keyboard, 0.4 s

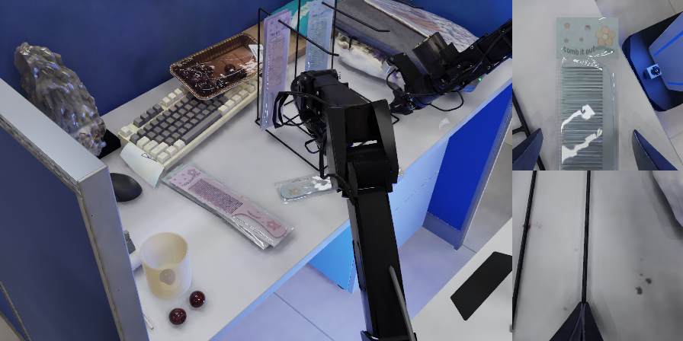R 310 831 1057, -50 78 37, 75 17 64, 4. L 190 818 849, 46 88 13, 30 -2 -95, 77. Camera 843, 0 70 72, 100 0 0

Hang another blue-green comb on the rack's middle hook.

R> x4 L> f1 w1 x1
